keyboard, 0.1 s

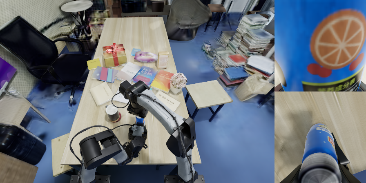R 1 675 386, 7 99 14, 92 -1 -40, 41. L 1 812 381, 19 26 95, 98 0 -19, 61. Camera 877, -1 78 63, 100 2 0

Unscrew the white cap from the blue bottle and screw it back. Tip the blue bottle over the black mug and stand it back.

R> x41 L> x32
